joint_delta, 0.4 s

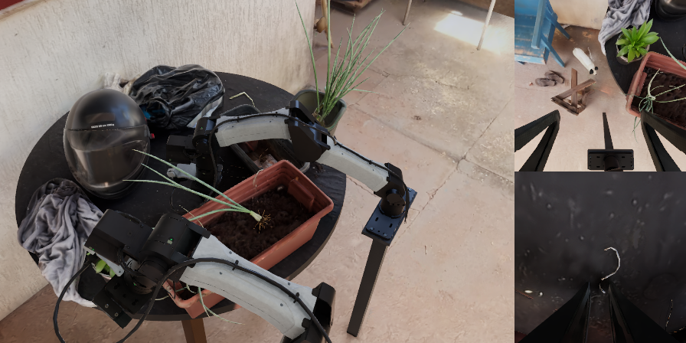R joints 27 148 135 -73 0 6, 455 -76 15, 5 2 -100, 36 -93 0, 24. L joints 12 78 99 -84 6 11, 279 355 310, 47 1 -88, 0 -100 -1, 98. Camera -146 610 1090, 36 -57 -73, -85 -53 0

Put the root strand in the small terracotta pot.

R498511502507495498499
